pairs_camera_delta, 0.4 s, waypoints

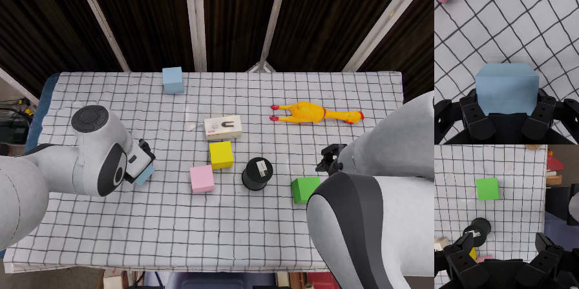R 223 97 528, -2 38 93, -2 93 -38, 85. L -253 72 790, -3 38 93, -61 73 -31, 65. Camera 838, 1 -37 -93

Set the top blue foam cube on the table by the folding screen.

L: position x=-3 y=+5 z=+19 rotation rx=+0.3 ry=+1.0 rz=+0.4 grip=-41
